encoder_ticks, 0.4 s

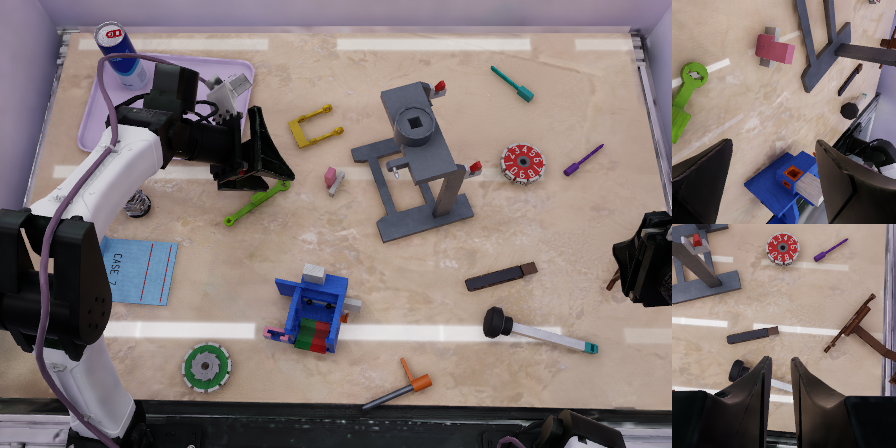R joints -20 48 69 -58 -22 -16, 226 -331 283, 82 8 -57, 10 -100 0, 16. L joints -10 114 86 -35 44 -19, 401 113 104, 20 -73 -65, -9 -68 73, 66. Camera 1 -10 907, 37 3 -93, 2 -100 -2
1820,2594,2834,1386,1802,1869,16,1934,3351,3022,1651,2553,1832,66

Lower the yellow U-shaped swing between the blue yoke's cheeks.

1821,2601,2840,1391,1820,1877,15,1941,3401,3037,1771,2580,2049,71
